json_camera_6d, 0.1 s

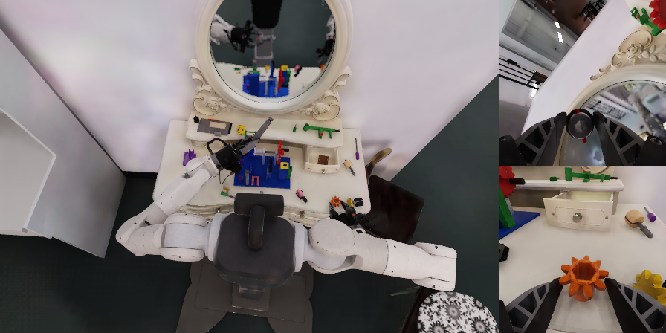R 382 172 1297, -19 -58 79, 98 -16 12, 50. L 20 -103 1114, 86 -51 -2, -19 -35 92, 31. Camera 1242, 1 -47 -88
{"right": {"position": [0.382, 0.172, 1.297], "rotation": [-0.055, -0.798, -0.600, 0.980, -0.160, 0.122], "gripper": 0.050}, "left": {"position": [0.020, -0.103, 1.114], "rotation": [0.472, 0.789, 0.393, -0.187, -0.346, 0.919], "gripper": 0.031}}

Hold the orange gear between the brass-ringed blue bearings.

{"right": {"position": [0.381, 0.169, 1.301], "rotation": [-0.053, -0.798, -0.600, 0.980, -0.158, 0.123], "gripper": 0.050}, "left": {"position": [0.020, -0.104, 1.114], "rotation": [0.472, 0.789, 0.394, -0.186, -0.347, 0.919], "gripper": 0.000}}
